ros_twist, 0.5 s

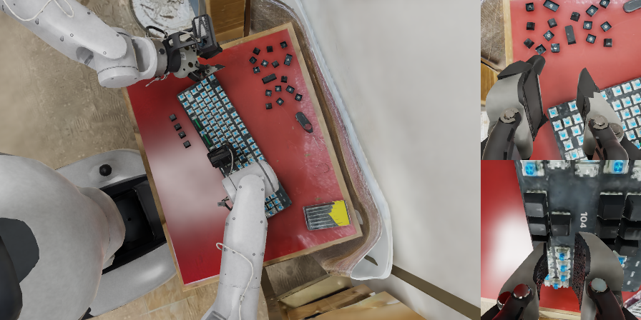R 394 -55 55, -4 0 -100, 99 11 -4, 19. L 453 247 210, 79 -13 -59, -18 -98 -2, 23. Camera 383 -48 1068, 3 7 -100, 92 -40 0

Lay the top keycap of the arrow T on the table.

right_twist: {linear: {x: -0.001, y: 0.002, z: 0.000}, angular: {x: 0.01, y: 0.00, z: 0.00}}
right_gripper: {position: 0.019}
left_twist: {linear: {x: 0.010, y: 0.003, z: 0.006}, angular: {x: -0.04, y: -0.05, z: 0.08}}
left_gripper: {position: 0.023}
